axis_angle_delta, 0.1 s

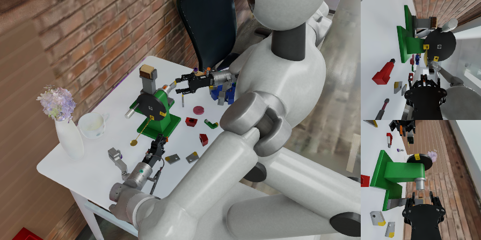R 378 -124 156, 72 70 0, -1 1 100, 50. L 323 105 92, 6 -100 -6, 7 -6 100, 5. Camera -76 710 983, 32 -60 -73, -88 -47 0

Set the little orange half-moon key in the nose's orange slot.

right position: 0.0 0.0 0.0; rotation: 0.78 -0.62 0.10 0.1
left position: -0.3 0.9 -0.5; rotation: -0.21 0.94 0.26 5.7; gripper: 0.0
